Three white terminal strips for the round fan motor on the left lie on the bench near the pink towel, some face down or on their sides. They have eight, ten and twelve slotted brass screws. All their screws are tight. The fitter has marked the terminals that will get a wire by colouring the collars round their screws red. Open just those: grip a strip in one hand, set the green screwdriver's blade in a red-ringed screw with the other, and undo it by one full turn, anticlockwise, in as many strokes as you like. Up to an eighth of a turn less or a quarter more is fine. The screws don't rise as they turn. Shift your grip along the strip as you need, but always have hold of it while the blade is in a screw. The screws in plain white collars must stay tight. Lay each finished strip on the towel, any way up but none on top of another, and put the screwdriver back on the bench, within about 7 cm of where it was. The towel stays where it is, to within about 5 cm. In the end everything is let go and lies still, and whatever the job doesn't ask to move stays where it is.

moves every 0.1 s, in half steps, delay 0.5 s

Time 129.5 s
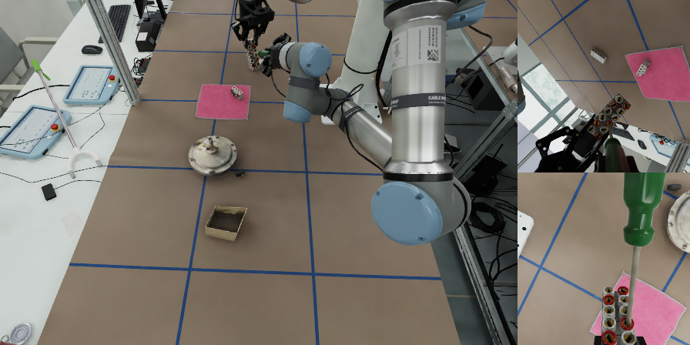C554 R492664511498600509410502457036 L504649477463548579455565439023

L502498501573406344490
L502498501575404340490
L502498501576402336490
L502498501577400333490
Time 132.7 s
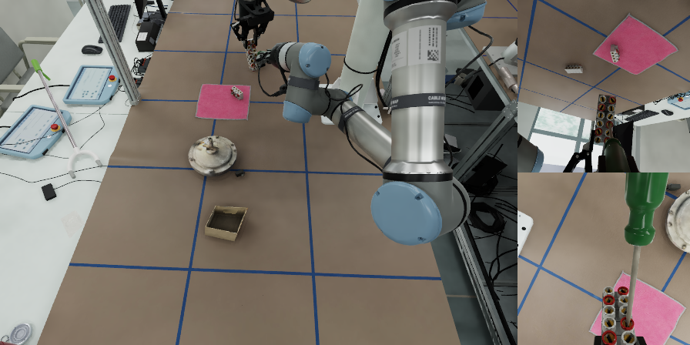C554 R492664511498600509410502457036 L504650477463548579416518449023

L502500501523470449490
L502500501512484473490
L502500501505492487490
L502500501502496494490
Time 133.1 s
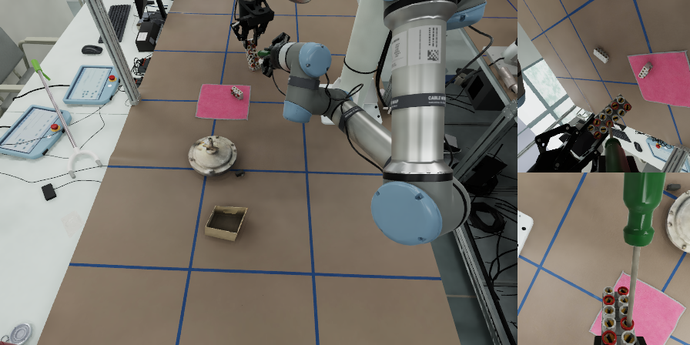C554 R492664511498600509410502457036 L504649477463548579461569439023

hold
hold
hold
hold
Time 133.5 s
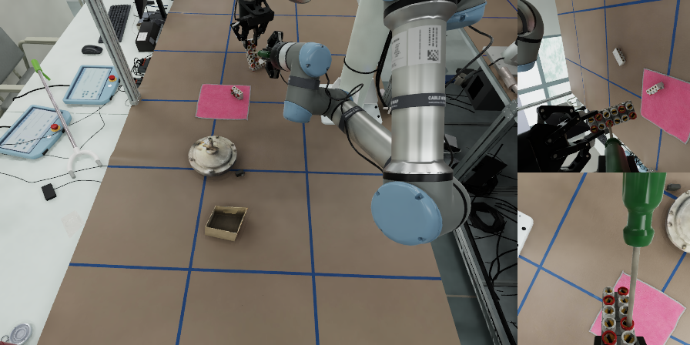C554 R492664511498600509410502457036 L504649477463548579491583445023

hold
R499504504 L500500500496508511490
R497506509 L500500500490514522490
R494508511 L500500500487518529490
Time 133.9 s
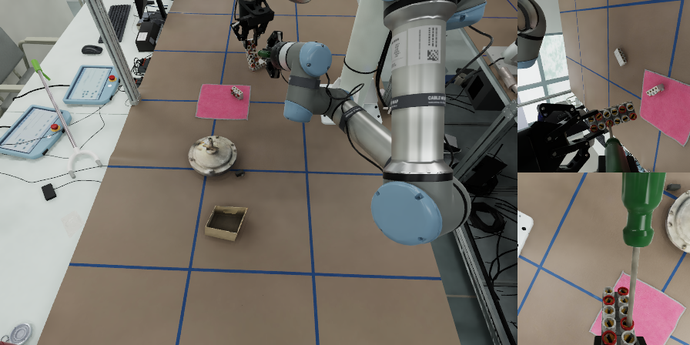C554 R492664511498600509410502457036 L504649477462548579494584446023

R493508514 L500500500486520533490
R493508514 L498500499485522535490
R493506514 L498498499485522535490
R494504511 L498500499471538562490
R495502509 L498500499459554587490
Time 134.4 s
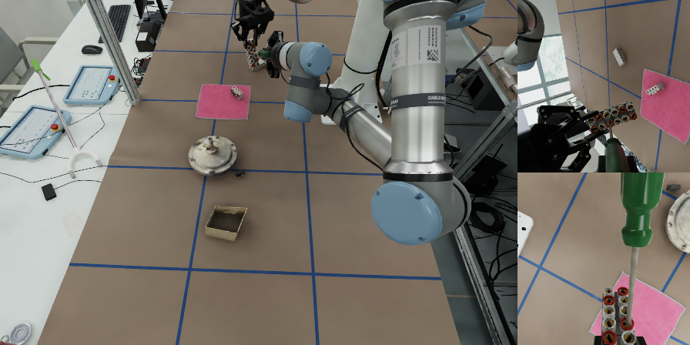C554 R492664511498600509410502457036 L504649477463548579490583445023

R493500508 L498500499447568613490
R491496507 L498500499439578629490
R491494507 L498500499436582638490
R490492505 L498500499434584642490
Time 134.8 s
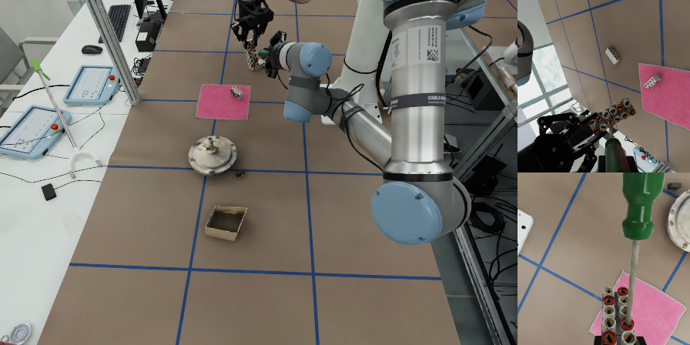C554 R491665512498600509410502456036 L504649477463548579473576441023

R490492505 L498500499433586644490
R490490505 L498500499433588646490
R490490503 L498498499431590649490
R490490503 L498500499429592651490
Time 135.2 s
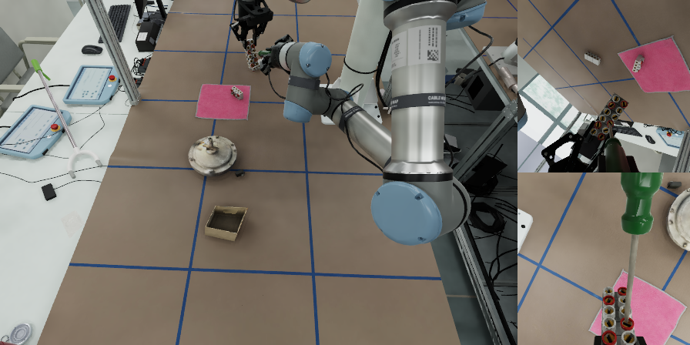C554 R491665513498600509410502456036 L504649477463548579432544441023

R491490501 L498500499428592652490
R493490502 L498500499427594656490
R493490502 L496500499426596658490
R493490502 L498500499425598660490
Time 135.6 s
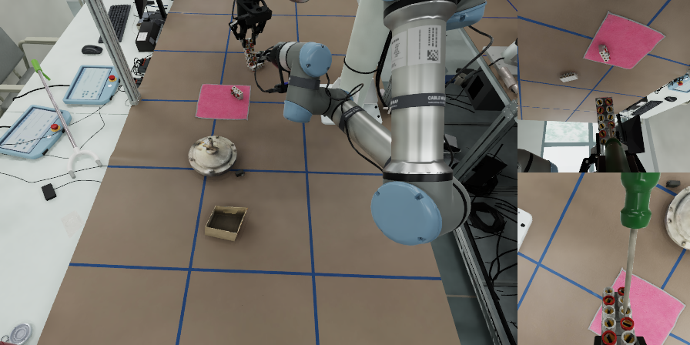C554 R490664513498600509410502456036 L504649477463548579407484466023

R492490504 L498498499424598664490
R490490503 L498498499423600666490
R490490503 L498498499423602667490
R491490501 L498498499421602671490
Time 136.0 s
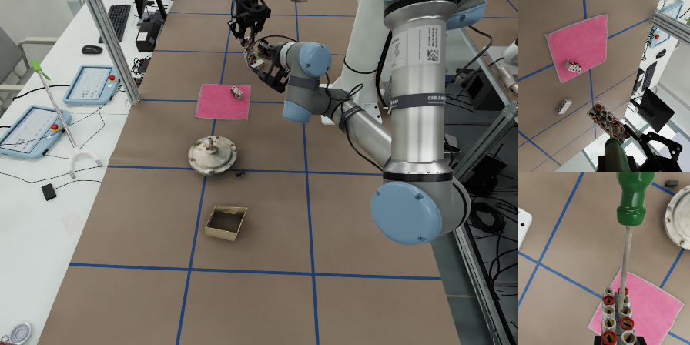C554 R489663513498600509410502456036 L504649477463548579427432507023

R493490502 L498498499420604673490
R493490502 L498498499418606674490
R493492502 L498498499416608678490
R493492502 L498498499416608680490
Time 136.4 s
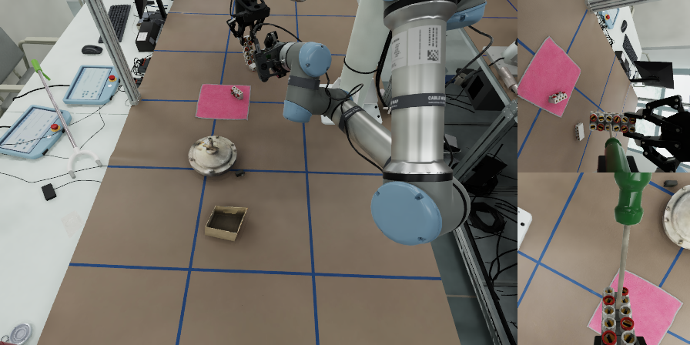C554 R488662513498600509410502456036 L504649477463548579482412545023

R493492502 L498498499415610682490
R493492502 L498498499414612686490
R493492502 L498498499413612687490
R493492502 L498500499412614689490
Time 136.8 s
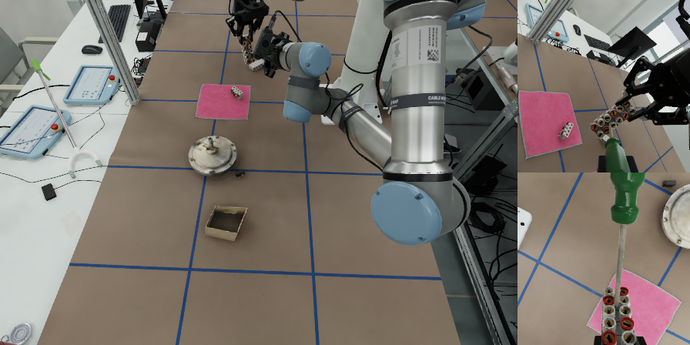C554 R487661514498600509410502456036 L504649477463548580546435561023

R493492502 L498500499411616693490
R493492502 L498500499408618694490
R495492502 L500500500408618696490
R495492502 L500500500407620698490
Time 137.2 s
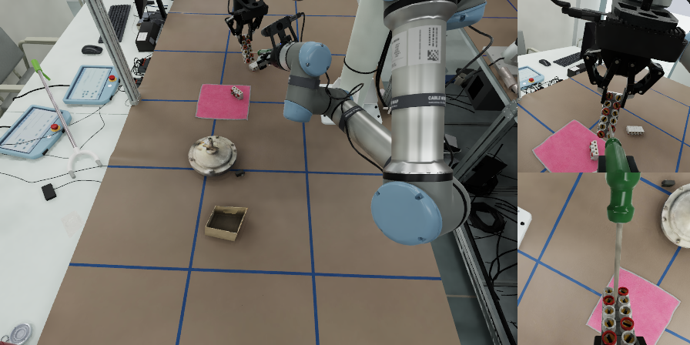C554 R487660514498600509410502456036 L504649477463548579587489548023

R495492502 L500500500405622702490
R495494502 L500500500405624704490
R496494500 L500500500404624705490
R494494500 L500498500403626709490
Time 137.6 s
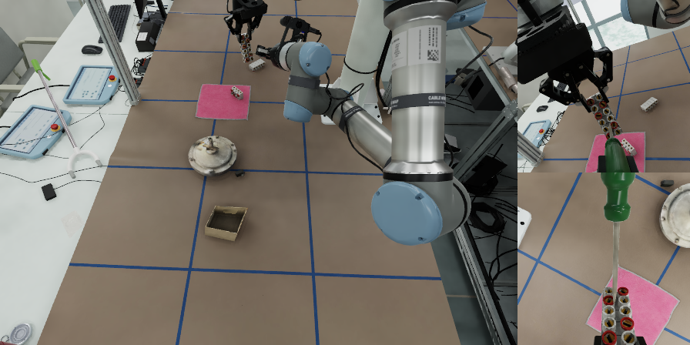C554 R486660514498600509410502456036 L504649477463548579587548512023

R494494500 L500498500402628711490
R495494502 L498500499401628713490
R496494500 L498500499401630715490
R497496501 L498500499399632719490
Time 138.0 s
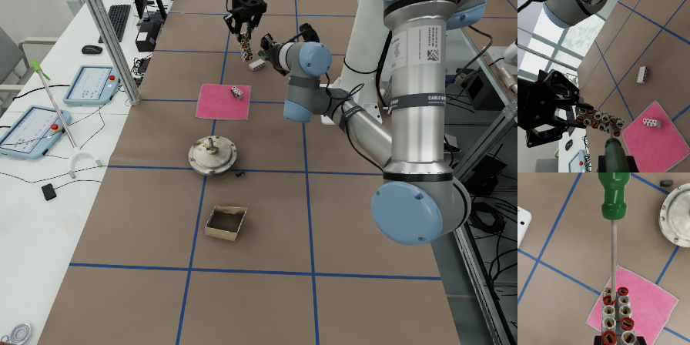C554 R486659514498600509410502456036 L504649477463548579545584470023

L498500499397632720490
L498500499396634722490
L498500499412614691490
L498500499426596658490
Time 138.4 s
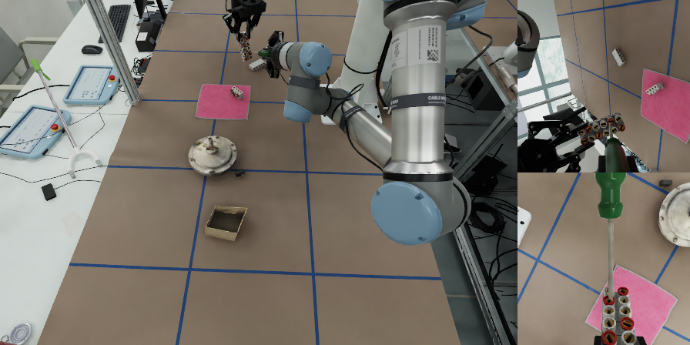C554 R485659514498600509410502457036 L504649477463548579481580443023

L498500499442576626490
L498500499457556593490
L496500499472536562490
L496500499485520535490
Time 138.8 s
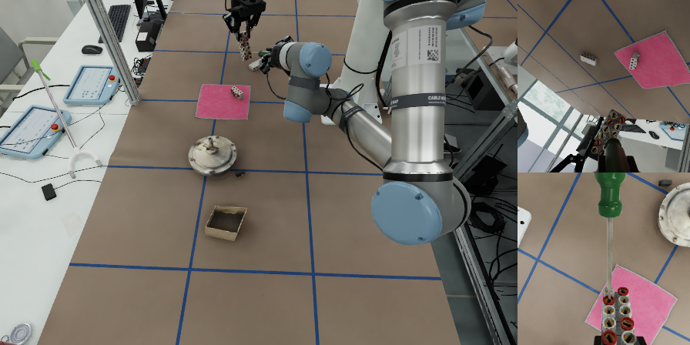C554 R485658514498600509410502457036 L504649477463548579427537443023

L496500499492510516490
L498500499497504507490
hold
hold
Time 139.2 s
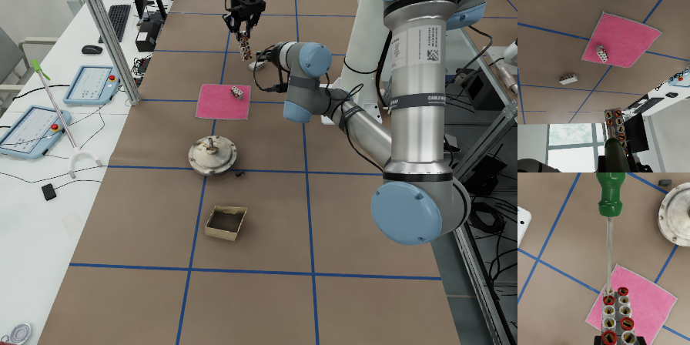C554 R485658514498600509410502457036 L504649477463548579407483467023

hold
hold
hold
R501498496
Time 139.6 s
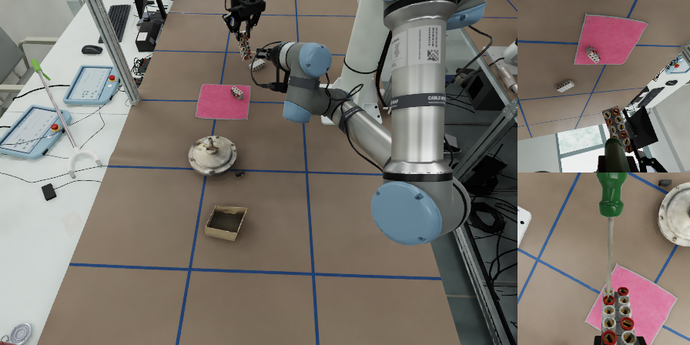C554 R485658514498600509410502457036 L504649477463548579408471474023

R502496494
R503494493
R505494491
R505496491
R505496491
R507498492
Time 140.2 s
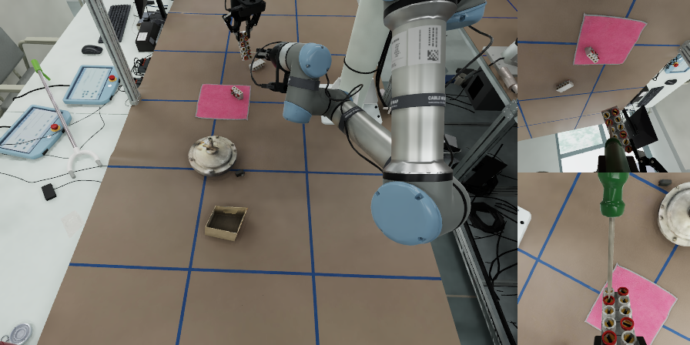C554 R485658514498600509410502457036 L504649477463548579408471474023

R507498492
R507498492
R507498492
R505498493
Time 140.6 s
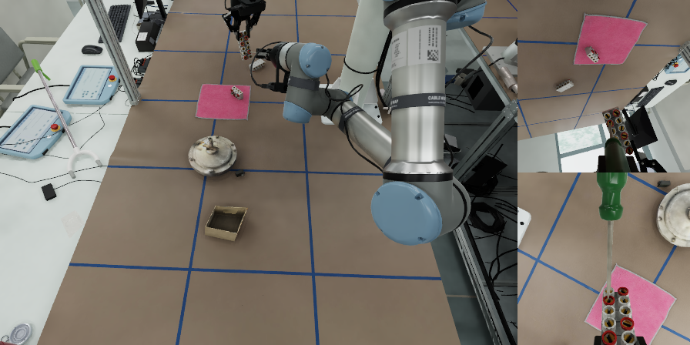C554 R485657513498600509410502457036 L504649477463548579408471474023

R504500495
R503500497
R503500497
R503502497
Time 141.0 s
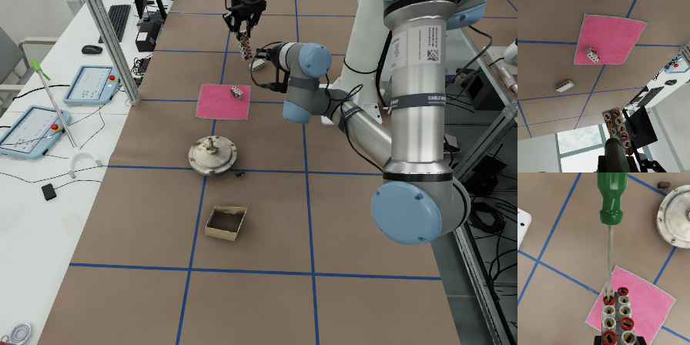C554 R485657513498600509410502457036 L504649477463548579408471474023

R503502497
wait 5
L498500499515478465490
L498500499533458429490
L498500499547438396490
L498500499558424374490
L498500499564416362490
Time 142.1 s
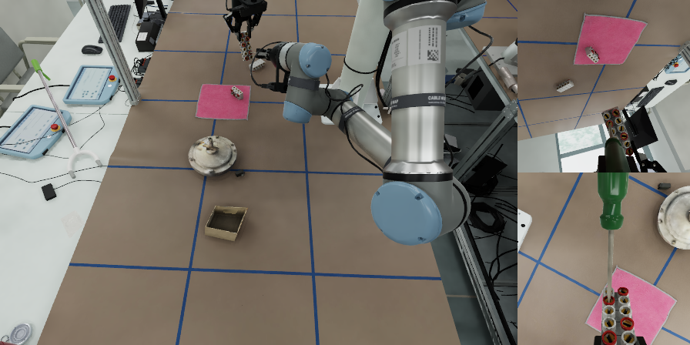C554 R486657512498600509410502457036 L504649477463548579408471474023

L500500500567414356490
L500500500568410352490
L500500500570408351490
L500500500572408348490
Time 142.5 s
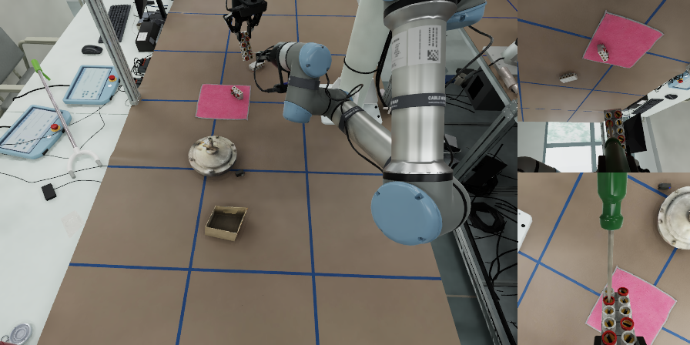C554 R486657512498600509410502457036 L504649477463548579409496459023

L500500500573406344490
L500500500575404340490
L500500500575402338490
L500500500577400334490
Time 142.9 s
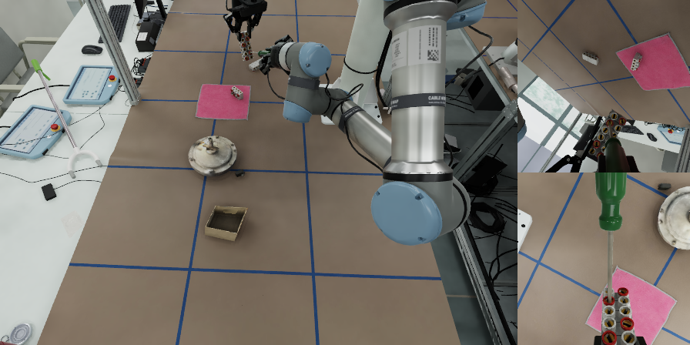C554 R486657512498600509410502457036 L504649477463548579441554440023

L500500500578398331490
L500500500581396328490
L500500500582394326490
L500500500584392322490
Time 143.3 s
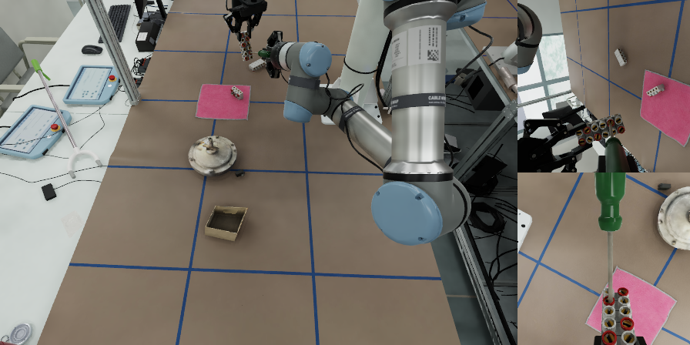C554 R486657512498600509410502457036 L504649477463548579502586449023

L500500500585390318490
L500500500586388314490
L500500500587386313490
L500500500590384310490
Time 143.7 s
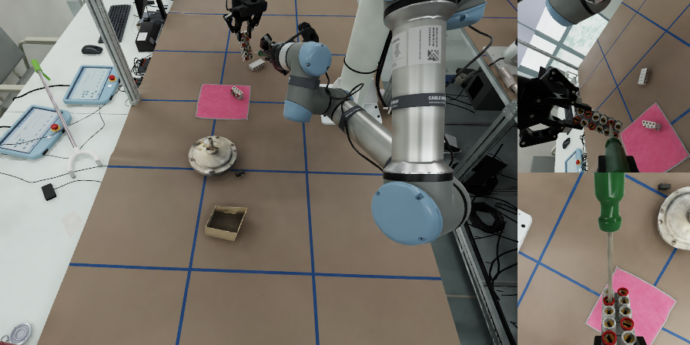C554 R486657512498600509410502457036 L504649477463548579562576482023

L500500500592382306490
L500500500593380302490
L500500500595378298490
L500500500595376296490
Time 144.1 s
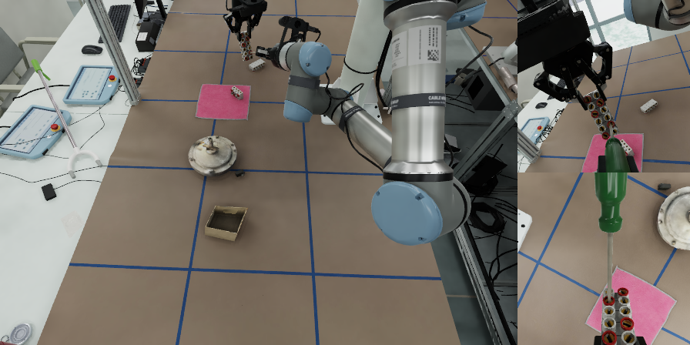C554 R486657512498600509410502457036 L504649477463548579592530525023

L500500500597374293490
L500500500600374290490
L500500500601372286490
L500500500602370284490
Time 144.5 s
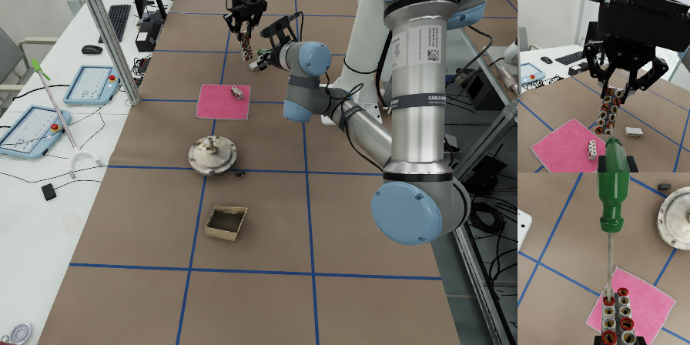C554 R486657512498600509410502457036 L504649477463548579578469555023

L500500500603368280490
L500500500605366277490
L500500500606362273490
L498500499608360269490
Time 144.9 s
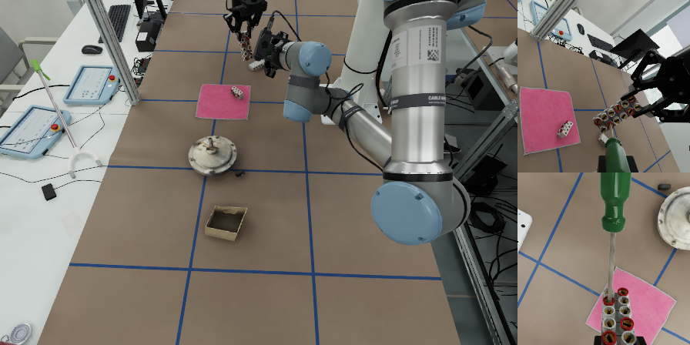C554 R486657512498600509410502457036 L504649477463548579526423559023

L498502499609358265490
L498502499612356264490
L498502499613354260490
L498502499597374293490
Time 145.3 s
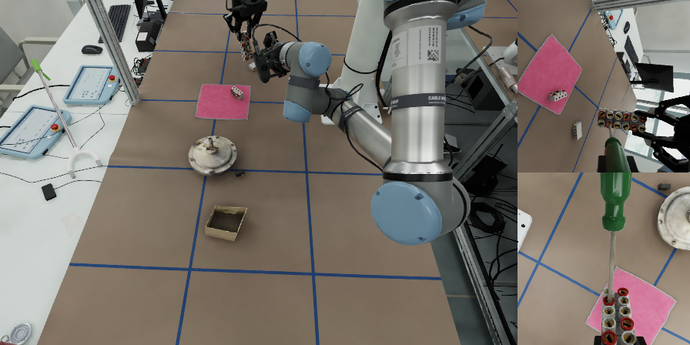C554 R486657512498600509410502457036 L504649477463548579462414534023

L498502499582394326490
L498502499567414356490
L500502500552432389490
L500502500538452422490
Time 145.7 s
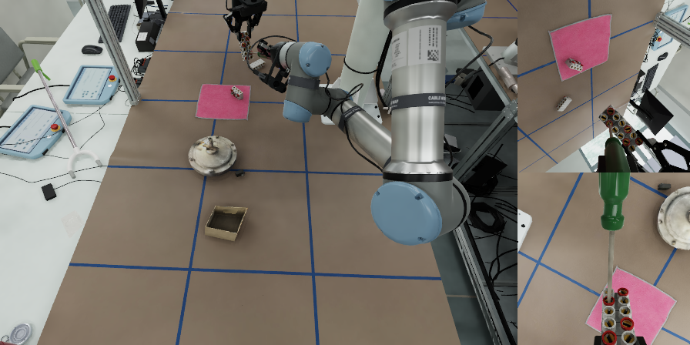C554 R486657512498600509410502457036 L504649477463548579416446493023

L500502500522470453490
L500502500512484474490
L500502500505494487490
L501502498502498494490
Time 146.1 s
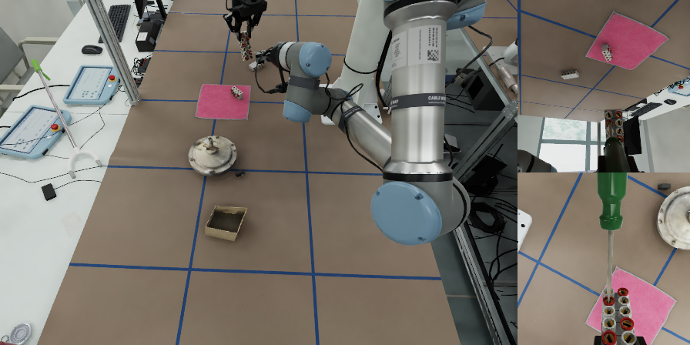C554 R486657512498600509410502457036 L504649477463548579410504456023

hold
hold
hold
hold
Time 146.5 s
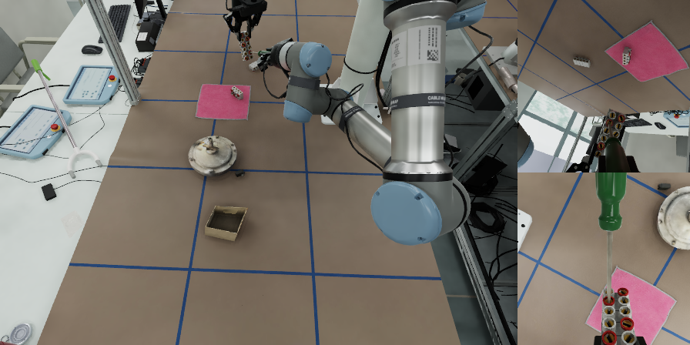C554 R486657512498600509410502457036 L504649477462548579423531444023

hold
R497502503 L500500500496506511490
R495504509 L500500500490512522490
R494504511 L500500500487516529490
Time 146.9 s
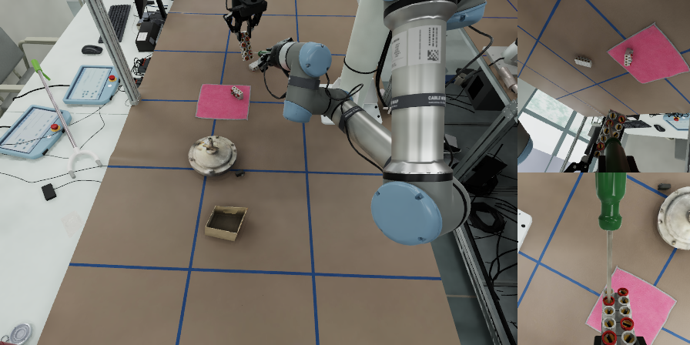C554 R486657512498600509410502457036 L504649477463548579424533444023

R493506514 L500500500486518533490
R493506514 L499500502483520534490
R495506513 L499498502483520534490
R497504509 L499498502471538562490
R498504506 L499498502459554587490
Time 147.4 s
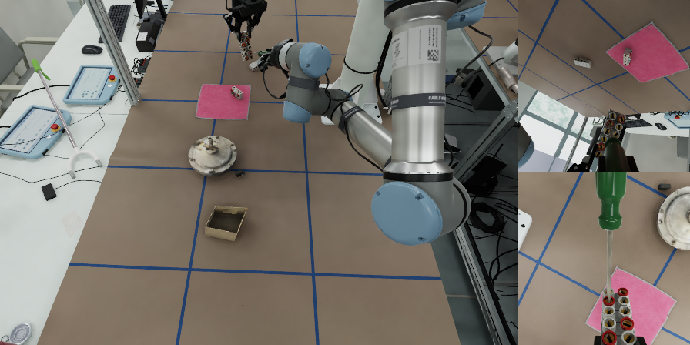C554 R486657512498600509410502457036 L504649477463548579422530445023

R500502506 L499496502447568613490
R502500507 L500498500441578630490
R504498508 L500498500436582638490
R504496508498500499490 L500498500434586642490
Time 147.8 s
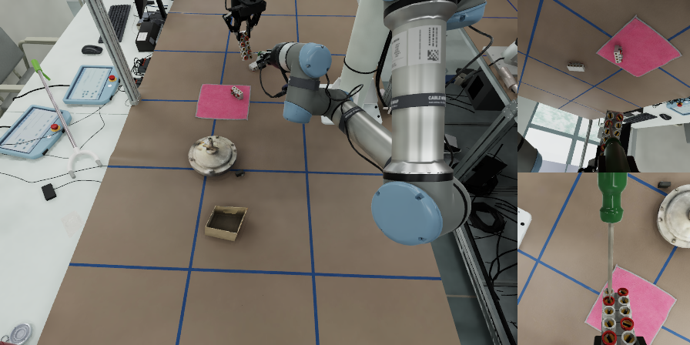C554 R485657513498600509410502457036 L504650477463548579414514451023

R505496508 L500500500433588644490
R505496508 L500500500432588648490
R505496508 L500500500430590649490
R505496508498500499490 L499500502430592653490
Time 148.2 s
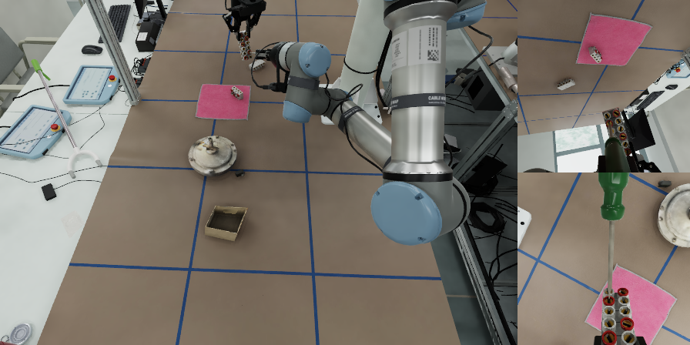C554 R485658514498600509410502457036 L504649477463548579408469476023

R505496508 L499498502427592654490
R505496508496500499490 L499500502427594656490
R505496508 L500498500425596660490
R504496508 L500498500425598662490
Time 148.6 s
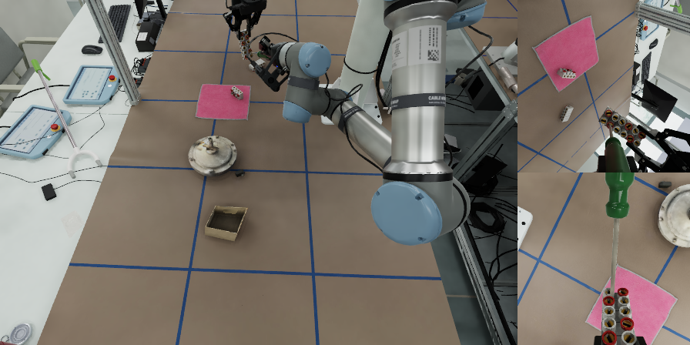C554 R486657514498600508410502456036 L504649477463548579439423518023

R504496506 L502498501423600666490
R504496506 L502498501423602667490
R504496506 L500498500421602671490
R504496506498500499490 L500498500419604672490
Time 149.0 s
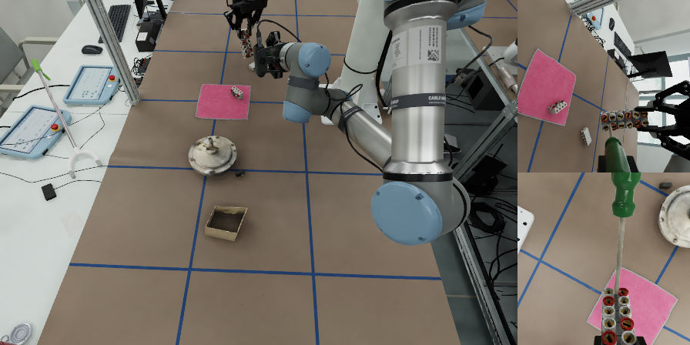C554 R486657515498600507410502456036 L504649477463548579499414551023

R504496506 L499498502418606674490
R504498506 L499498502416608678490
R504498506 L501498503416608680490
R504498506499500497490 L501498503414610684490
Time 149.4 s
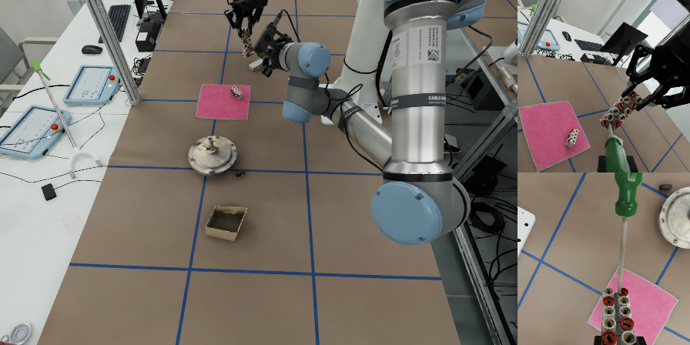C554 R487656516499600506410501456036 L504649477463548580560447560023

R504498506 L501498503414612686490
R504498506 L501498503412614689490
R502498505 L502498501412616691490
R502498505498500499490 L502498501411616693490
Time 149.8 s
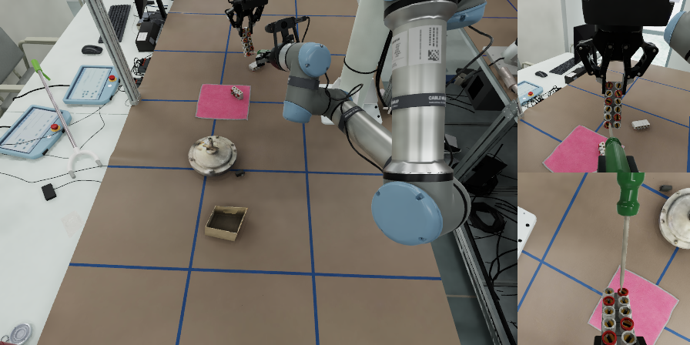C554 R487656517499600505410501456036 L504649477463548579592505540023

R502498505 L502498501408618696490
R502498505 L502498501407620698490
R503498503 L500498500405622702490
L500498500405622704490
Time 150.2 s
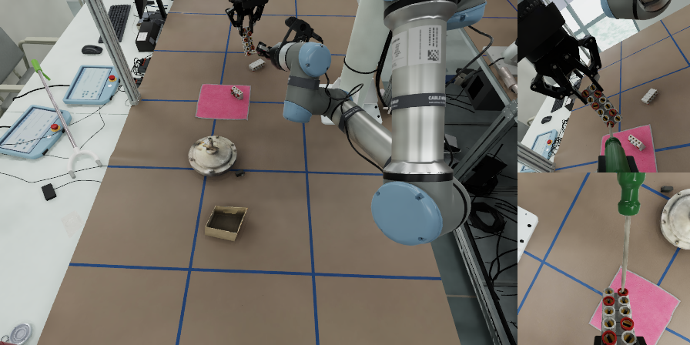C554 R488655517500600505410502456036 L504649477463548579580560500023

L500498500421604671490
L500498500436584638490
L500498500451564608490
L500498500466544575490
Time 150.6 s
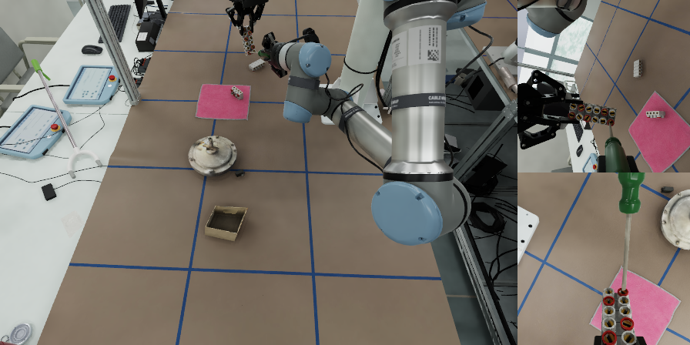C554 R488655518500600504410502456036 L504649477463548579529587461023

L499498502479526544490
L499500502490512522490
L499500502494506511490
hold
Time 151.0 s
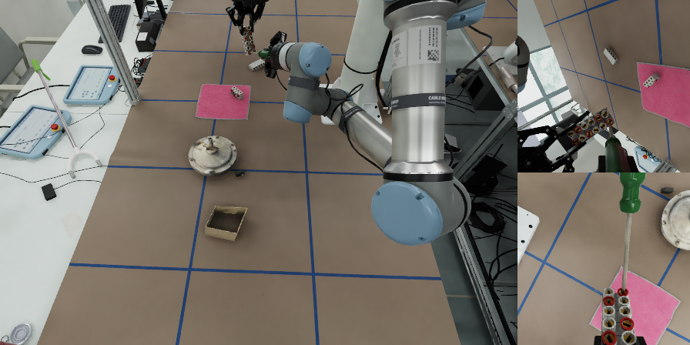C554 R488655518500600504410501456036 L504649477463548579465572440023

hold
hold
hold
hold
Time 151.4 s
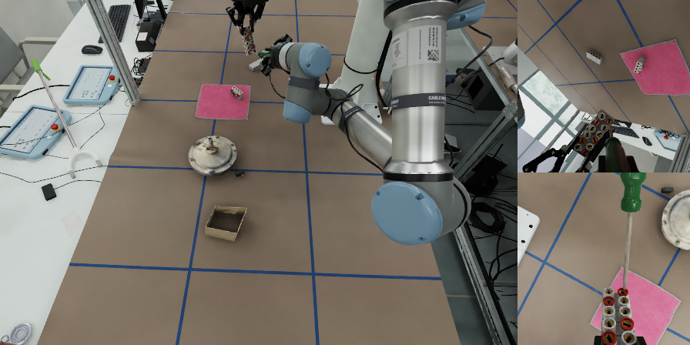C554 R488655518500600504410502456036 L504650477463548579441554440023

hold
hold
R501498498
hold
